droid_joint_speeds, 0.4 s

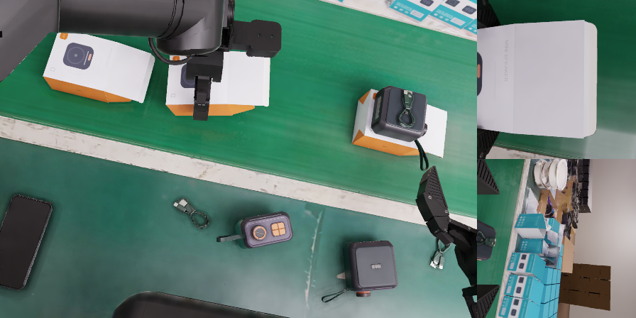R joints 32 -9 -55 -160 -37 53 33, 376 -354 255, 94 23 -26, 25 -97 3, 108. L joints 61 172 44 -86 88 46 -29, 467 46 63, 1 -3 -100, -99 -15 0, 98. Camera 159 35 845, 23 -10 -97, 19 -97 15

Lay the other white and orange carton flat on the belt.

[0.00, 0.00, 0.00, 0.00, 0.00, 0.00, 0.00, 0.00, 0.30, 0.29, 0.23, 0.27, -0.89, 0.49, -0.59, 0.13]
